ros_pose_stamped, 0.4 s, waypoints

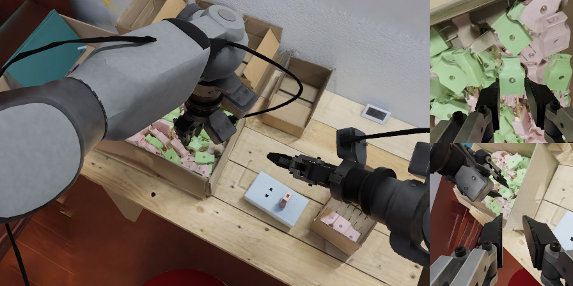R 605 34 192, 17 79 -58, 39 -60 -70, 23. L 624 216 63, -9 16 -98, -96 24 12, 24. Camera 318 3 837, 38 19 -91, 45 -89 0
right_pose: {position: {x: 0.6046, y: 0.0344, z: 0.1920}, orientation: {x: -0.878, y: -0.144, z: -0.165, w: 0.426}}
right_gripper: {position: 0.0230}
left_pose: {position: {x: 0.6239, y: 0.2155, z: 0.0632}, orientation: {x: -0.609, y: 0.788, z: 0.091, w: 0.015}}
left_gripper: {position: 0.0244}

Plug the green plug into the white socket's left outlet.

right_pose: {position: {x: 0.6003, y: 0.0430, z: 0.1781}, orientation: {x: -0.876, y: -0.159, z: -0.163, w: 0.425}}
right_gripper: {position: 0.0240}
left_pose: {position: {x: 0.6125, y: 0.1743, z: 0.1535}, orientation: {x: -0.691, y: 0.719, z: -0.076, w: -0.018}}
left_gripper: {position: 0.0000}
